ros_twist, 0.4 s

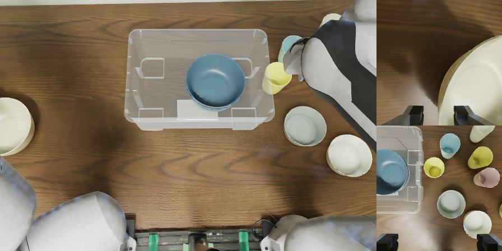R 329 -249 322, -1 -1 -100, 2 -100 1, 78. L 303 624 66, 0 -20 -98, 3 -98 20, 31. Camera 30 38 891, 32 -1 -95, 0 -100 1

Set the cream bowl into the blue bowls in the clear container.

right_twist: {linear: {x: 0.000, y: 0.000, z: 0.000}, angular: {x: 0.00, y: 0.00, z: 0.00}}
right_gripper: {position: 0.031}
left_twist: {linear: {x: 0.000, y: 0.000, z: 0.000}, angular: {x: 0.00, y: -0.01, z: 0.00}}
left_gripper: {position: 0.000}
